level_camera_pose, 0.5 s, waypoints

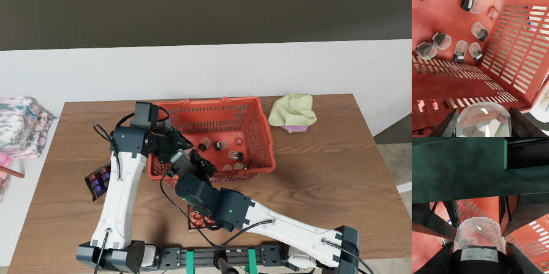R -46 602 243, -30 38 87, 73 -50 47, 40. L -60 613 275, 59 77 24, 64 -63 43, 40. Camera 916, 0 89 46, 100 0 0
R489651311470538587573450547040 L485653319559577524564437543040

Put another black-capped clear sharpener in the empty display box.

R489651311470538587573450547035 L485653319559577524564437543037
